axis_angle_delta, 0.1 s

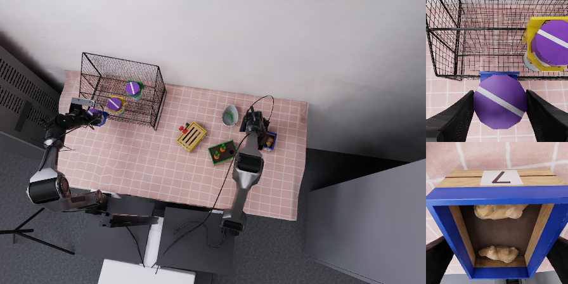R 403 -400 37, -6 -35 -93, 99 -16 0, 99. L 355 372 178, 52 -3 -85, -5 -100 0, 59. Camera -6 -209 1212, 29 4 -96, 14 -99 1

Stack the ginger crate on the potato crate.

right position: 0.0 0.0 0.0; gripper: 10.0
left position: 0.1 -0.2 -1.5; rotation: -0.01 0.97 -0.23 2.2; gripper: 1.8
